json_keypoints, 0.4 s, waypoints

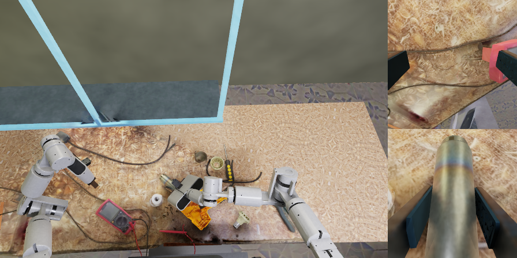R 428 78 24, 46 51 -73, 74 -67 0, 39. L 417 422 189, -5 -3 -100, -63 -78 5, 94. Camera 36 -11 1274, 49 -2 -87, -4 -100 0
{"right": {"points": [372.7, 17.1, 111.0, 406.6, 97.6, 23.7, 450.0, 58.3, 23.9]}, "left": {"points": [422.1, 425.8, 309.2, 381.0, 377.7, 192.5, 452.2, 466.4, 186.4]}}

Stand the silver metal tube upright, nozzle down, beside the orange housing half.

{"right": {"points": [372.7, 17.5, 115.3, 409.4, 95.2, 27.7, 447.2, 60.7, 27.9]}, "left": {"points": [422.3, 425.9, 309.6, 381.2, 377.7, 192.9, 452.5, 466.4, 186.8]}}
